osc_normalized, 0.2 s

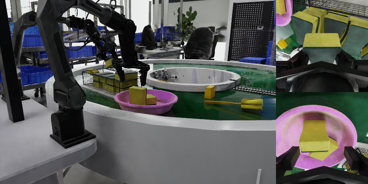R 296 -254 134, 29 16 -94, -28 96 7, 85. L 428 53 167, 43 -33 -84, -4 92 -38, 49. Camera -315 -960 327, 65 72 -25, 74 -67 0

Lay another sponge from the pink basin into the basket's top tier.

[-0.003, 0.006, 0.004, 0.009, 0.005, 0.001, -0.98, -0.003, 0.000, -0.003, -0.006, 0.014, 0.003, 0.16]
